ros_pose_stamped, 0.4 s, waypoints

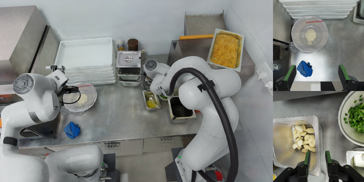R 585 -156 122, 37 -18 -91, -93 -2 -37, 37. L 345 376 395, 47 1 -89, 0 -100 -1, 91. Camera -123 23 1099, 53 -3 -85, -8 -100 -2
right_pose: {position: {x: 0.5850, y: -0.1556, z: 0.1219}, orientation: {x: -0.686, y: 0.697, z: -0.200, w: 0.070}}
right_gripper: {position: 0.0365}
left_pose: {position: {x: 0.3455, y: 0.3763, z: 0.3947}, orientation: {x: -0.971, y: -0.001, z: -0.240, w: 0.004}}
left_gripper: {position: 0.0908}

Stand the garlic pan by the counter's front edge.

right_pose: {position: {x: 0.6041, y: -0.1647, z: 0.0738}, orientation: {x: -0.685, y: 0.697, z: -0.200, w: 0.070}}
right_gripper: {position: 0.0358}
